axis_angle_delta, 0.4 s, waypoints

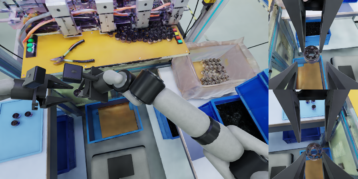R 441 75 253, 6 78 -62, 100 -8 0, 24. L 442 115 251, -2 -85 -53, -100 3 -1, 42. Camera 268 -40 652, 37 -14 -92, -16 -98 9

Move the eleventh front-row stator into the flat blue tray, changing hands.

right position: -0.1 0.7 0.0; rotation: 0.35 -0.01 0.94 1.5; gripper: 2.0
left position: -0.1 -0.6 -0.3; rotation: -0.04 0.70 -0.71 0.8; gripper: 4.2
